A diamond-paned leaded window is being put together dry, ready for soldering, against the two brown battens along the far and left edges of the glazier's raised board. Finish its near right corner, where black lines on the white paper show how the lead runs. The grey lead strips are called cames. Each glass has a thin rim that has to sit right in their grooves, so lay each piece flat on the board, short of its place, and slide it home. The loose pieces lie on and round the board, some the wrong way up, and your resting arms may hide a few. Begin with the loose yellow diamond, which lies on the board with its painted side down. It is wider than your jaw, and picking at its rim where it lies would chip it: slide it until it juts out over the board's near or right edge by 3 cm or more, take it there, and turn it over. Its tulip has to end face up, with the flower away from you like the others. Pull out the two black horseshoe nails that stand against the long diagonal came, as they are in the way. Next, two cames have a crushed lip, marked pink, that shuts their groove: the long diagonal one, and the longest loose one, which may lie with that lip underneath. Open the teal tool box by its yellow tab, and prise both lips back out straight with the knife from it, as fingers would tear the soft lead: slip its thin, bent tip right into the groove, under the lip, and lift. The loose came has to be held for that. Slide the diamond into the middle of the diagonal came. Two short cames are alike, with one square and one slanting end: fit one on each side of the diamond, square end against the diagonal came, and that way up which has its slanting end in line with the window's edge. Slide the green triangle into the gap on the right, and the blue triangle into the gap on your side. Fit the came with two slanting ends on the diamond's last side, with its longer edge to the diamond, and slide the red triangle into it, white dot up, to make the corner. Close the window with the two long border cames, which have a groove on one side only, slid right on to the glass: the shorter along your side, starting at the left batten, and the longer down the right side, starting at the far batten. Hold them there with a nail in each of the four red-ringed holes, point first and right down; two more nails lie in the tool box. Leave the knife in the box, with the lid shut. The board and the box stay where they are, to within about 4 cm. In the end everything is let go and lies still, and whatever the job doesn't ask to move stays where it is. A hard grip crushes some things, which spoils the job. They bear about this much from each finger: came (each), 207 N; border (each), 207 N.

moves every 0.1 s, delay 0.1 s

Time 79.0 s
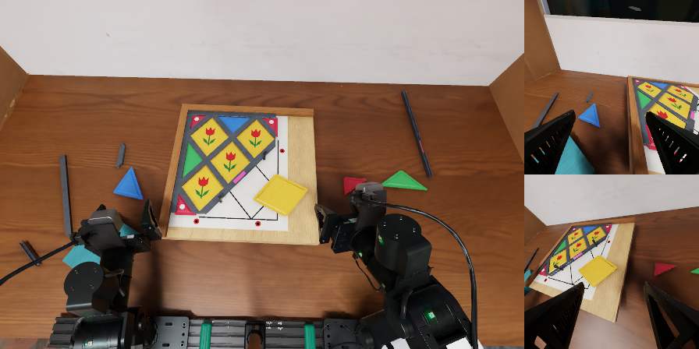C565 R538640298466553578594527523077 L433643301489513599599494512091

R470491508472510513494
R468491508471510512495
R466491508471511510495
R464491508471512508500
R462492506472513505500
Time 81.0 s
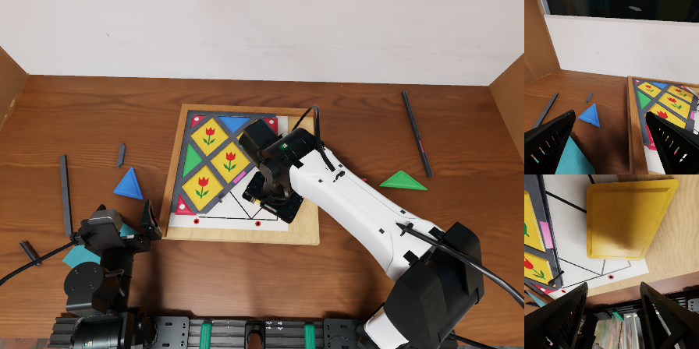C565 R505654300486599500587512453067 L433643301489513599599494512091

hold
hold
hold
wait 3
R499509499497500498500
R499517498495500496500
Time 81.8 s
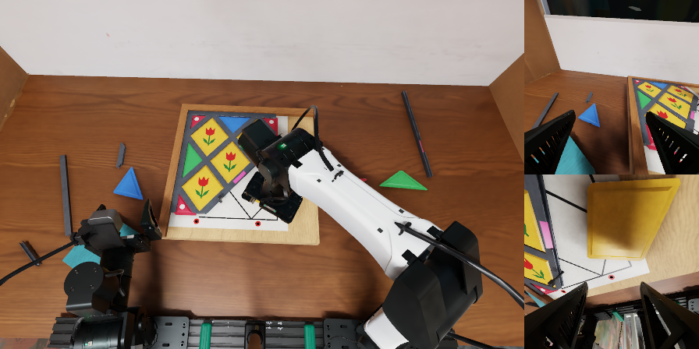C565 R505655300487599500588512453067 L433643301489513599599494512091

R499516498495500497500
R499515498496500497500
R499512499497500498500
R500510499497500498500
R500509500498501498500
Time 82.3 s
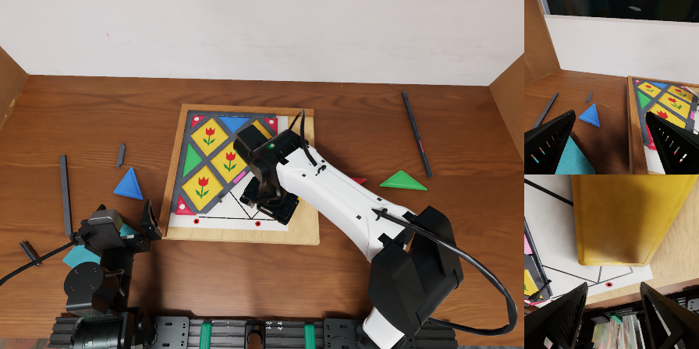C565 R505661300491599493588504453067 L433643301489513599599494512091

R500508501498501499500
R500508500
R500509500498500499500
R500509500
R500511500498500498500
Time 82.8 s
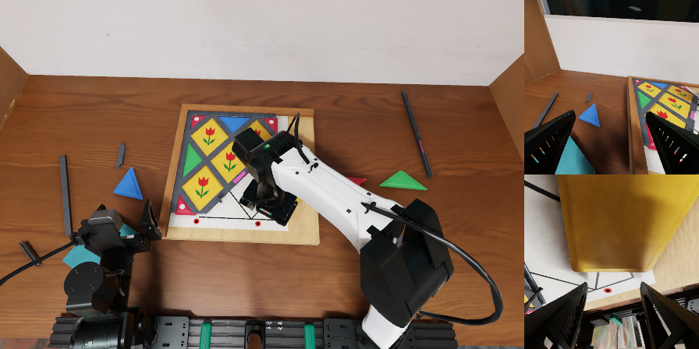C565 R505664300494599490588501453067 L433643301489513599599494512091

R500508501
R500505501
R500503501
R500503501
R500503501
R500503501
R500502501
R500502500
R500502500
R500502500
R500502500
R500502500
R500502500
R500497500501500501500
R500492500502500502500
R500492501
R500492501
R500495501501500501500
R500498501500500500500
R500499501
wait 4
R500495500501500501500
R500491500502500502500
R500491500
R500491500
R500494500501500501500
R501497500500500500500
R500498500
R500498500
R501498500
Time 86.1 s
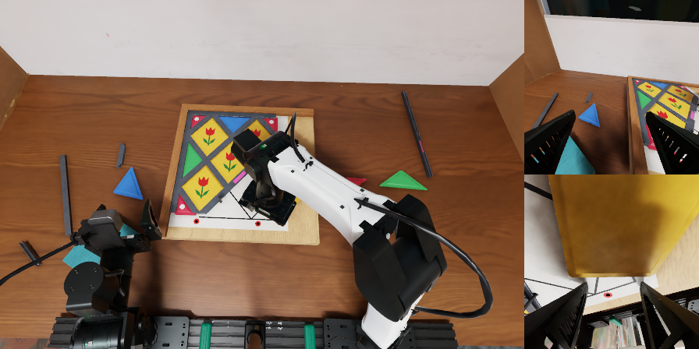C565 R505666300495599489588500453067 L433643301489513599599494512091

R501498500
R501498500
R501498500
R501498500
R500498500
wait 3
R503499506503501500500
R506499512505503499500
R506499517507512497500
R507500521509522496500
R509499525510530495500
R511499525510534496500
R515499526508536497500
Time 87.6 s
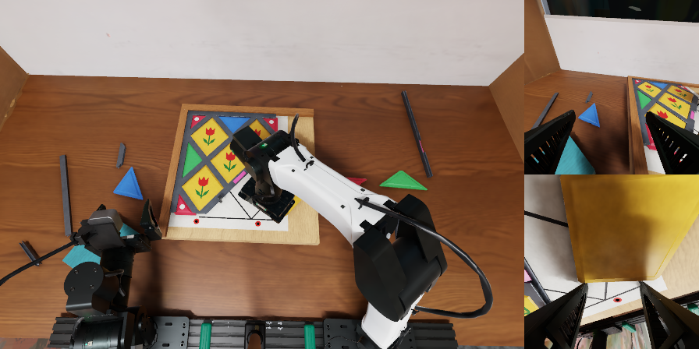C565 R504666304494600497579503439067 L433643301489513599599494512091

R518499525505536499500
R517499518503527499500
R512500513503517499500
R509500508503509498500
R508500506502506498500
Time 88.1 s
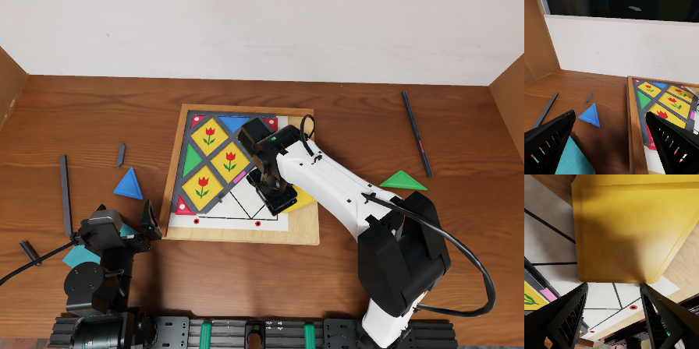C565 R506666311493600502556505418067 L433643301489513599599494512091

R508500506502504498500
R508500505502504498500
R508500505502503498500
R507500503502502498500
R506500502
